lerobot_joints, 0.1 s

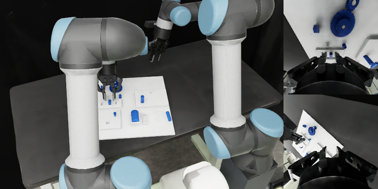R joints -187 -66 94 -108 -72 -29, 601 -120 129, -12 32 -94, 32 -88 -34, 36. L joints -205 -59 95 -100 -92 -5, 523 147 42, -41 14 -90, -33 -94 0, 31. Camera -441 413 974, 67 -30 -68, -41 -91 0
{"right_j1.pos": -187.5, "right_j2.pos": -66.1, "right_j3.pos": 94.0, "right_j4.pos": -108.4, "right_j5.pos": -72.4, "right_j6.pos": -29.1, "right_grip.pos": 42, "left_j1.pos": -204.5, "left_j2.pos": -59.2, "left_j3.pos": 95.1, "left_j4.pos": -100.2, "left_j5.pos": -92.2, "left_j6.pos": -4.7, "left_grip.pos": 36}

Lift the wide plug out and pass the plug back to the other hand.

{"right_j1.pos": -187.5, "right_j2.pos": -66.1, "right_j3.pos": 94.0, "right_j4.pos": -108.4, "right_j5.pos": -72.4, "right_j6.pos": -29.1, "right_grip.pos": 42, "left_j1.pos": -204.6, "left_j2.pos": -59.1, "left_j3.pos": 95.3, "left_j4.pos": -100.4, "left_j5.pos": -92.2, "left_j6.pos": -4.8, "left_grip.pos": 36}
